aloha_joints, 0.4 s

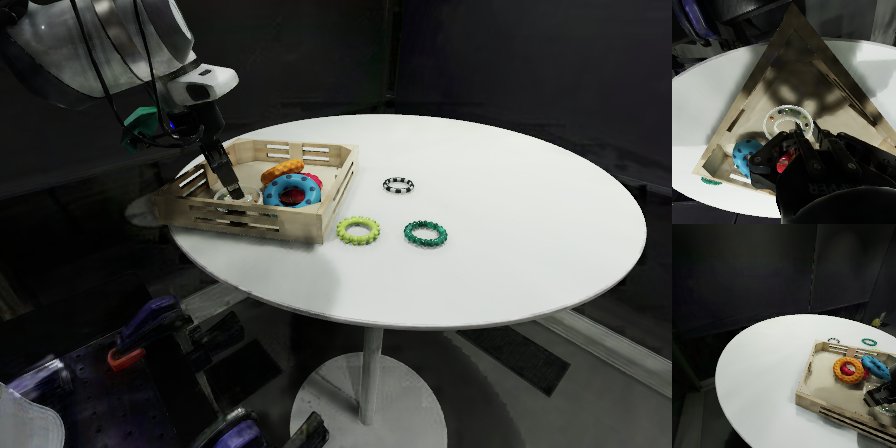R joints 27 1 4 -153 -38 160 82, 391 232 18, 24 -6 -97, 26 96 0, 24. Camera 167 -317 291, 55 64 -53, 75 -66 -2
[0.476, 0.025, 0.065, -2.664, -0.663, 2.791, 1.440, 0.27]

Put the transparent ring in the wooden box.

[0.476, 0.021, 0.064, -2.668, -0.666, 2.790, 1.440, 0.00]
